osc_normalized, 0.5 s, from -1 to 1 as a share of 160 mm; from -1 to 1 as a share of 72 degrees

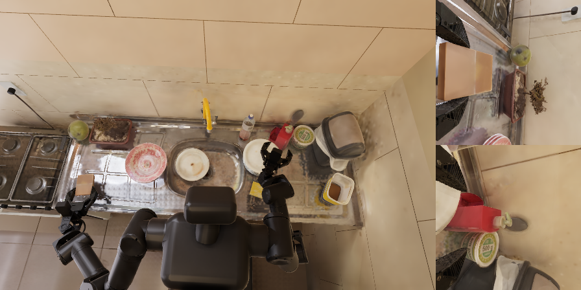R 488 -339 149, 83 -41 -37, -42 -91 5, 95. L 232 669 77, 91 14 -38, 15 -99 -1, 83. Camera -27 -31 1337, 38 2 -92, 5 -100 0

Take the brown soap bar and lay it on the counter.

[0.000, -0.001, 0.002, 0.004, -0.001, -0.003, -1.00, -0.023, 0.296, -0.200, -0.005, -0.003, 0.016, 0.10]
